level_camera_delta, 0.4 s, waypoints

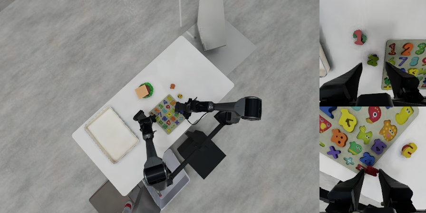R 194 899 84, 0 100 0, 20 0 98, 35. L -78 896 -13, 0 100 -1, 69 1 73, 60. Camera 943, 0 99 12, 100 0 0

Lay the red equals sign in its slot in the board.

R503501476501517502496 L501499500501500500501
